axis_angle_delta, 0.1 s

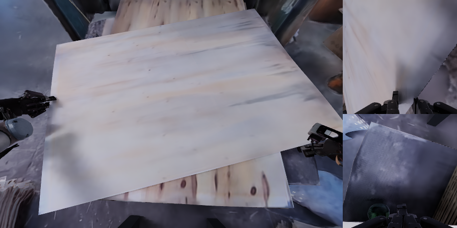R 500 -507 91, 16 4 -99, -28 96 0, 0. L 691 583 100, 59 -49 -64, -50 41 -77, 23. Camera 398 8 665, 39 2 -92, 3 -100 -1

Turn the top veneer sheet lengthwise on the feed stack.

right position: 1.7 0.1 -0.1; rotation: 0.17 0.00 0.99 2.5; gripper: 0.0
left position: -2.5 -0.6 -0.1; rotation: 0.00 0.00 1.00 2.0; gripper: 0.0
